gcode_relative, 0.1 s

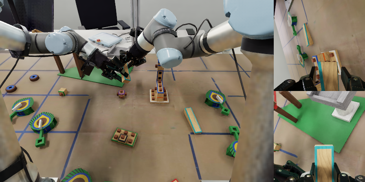R 577 39 176, 28 53 -80, 31 -84 -44, 32. L 514 43 153, -20 -79 -58, 28 52 -81, 46. Camera -67 -31 587, 74 2 -67, 2 -100 -1

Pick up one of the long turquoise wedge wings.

T1 G91 G1 X0.0 Y0.0 Z0.0 A0.0 B0.0 C0.0 S0.3
T2 G91 G1 X1.2 Y3.8 Z2.9 A0.0 B0.0 C0.0 S45.6
